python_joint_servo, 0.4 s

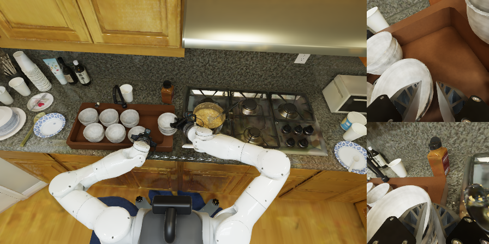R joints 29 -50 -33 -110 140 -3 -29, 583 8 172, 75 44 -50, 32 -89 -32, 4. L joints 18 -29 -12 -124 -114 41 71, 527 191 64, 73 7 -68, -21 -93 -31, 23. Camera -81 -24 1113, 56 -1 -83, 2 -100 2
right.servo_j([0.502, -0.880, -0.572, -1.913, 2.445, -0.060, -0.514])
right.gripper.move(0.004)
left.servo_j([0.307, -0.514, -0.208, -2.170, -1.997, 0.716, 1.246])
left.gripper.move(0.023)

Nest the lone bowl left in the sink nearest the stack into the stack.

right.servo_j([0.499, -0.889, -0.574, -1.920, 2.441, -0.075, -0.526])
right.gripper.move(0.026)
left.servo_j([0.310, -0.525, -0.208, -2.168, -2.007, 0.706, 1.263])
left.gripper.move(0.000)
